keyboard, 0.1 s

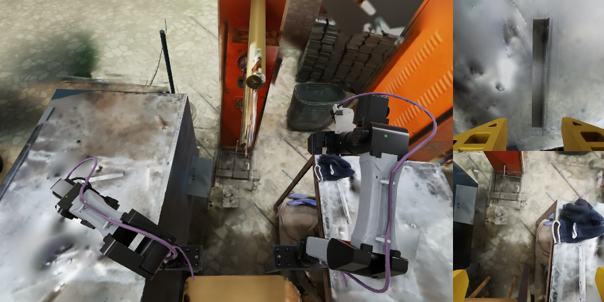R 313 606 363, -3 88 48, 100 1 3, 93. L -398 814 197, -13 99 5, 37 0 93, 36. Camera 921, 1 87 49, 100 -1 0

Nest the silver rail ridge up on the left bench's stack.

L> x1
